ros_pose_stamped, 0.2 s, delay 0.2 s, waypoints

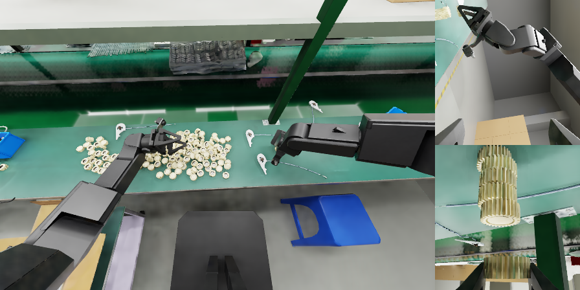R 554 -281 109, 61 -35 -71, 50 87 1, 30. L 483 159 204, 1 -100 9, -14 8 99, 60. Base. Camera 218 24 641, 50 0 -87, 0 -100 0
right_pose: {position: {x: 0.5541, y: -0.2807, z: 0.1093}, orientation: {x: 0.239, y: 0.893, z: -0.095, w: 0.368}}
right_gripper: {position: 0.0302}
left_pose: {position: {x: 0.4828, y: 0.1588, z: 0.2044}, orientation: {x: 0.675, y: -0.043, z: 0.053, w: 0.735}}
left_gripper: {position: 0.0596}
base: {forward: 0.0000, left: 0.0000, turn_left: 0.000}

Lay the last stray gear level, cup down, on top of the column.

right_pose: {position: {x: 0.5611, y: -0.2841, z: 0.1008}, orientation: {x: 0.240, y: 0.892, z: -0.098, w: 0.370}}
right_gripper: {position: 0.0234}
left_pose: {position: {x: 0.4830, y: 0.1588, z: 0.2046}, orientation: {x: 0.675, y: -0.044, z: 0.057, w: 0.734}}
left_gripper: {position: 0.0602}
base: {forward: -0.0003, left: -0.0004, turn_left: 0.000}
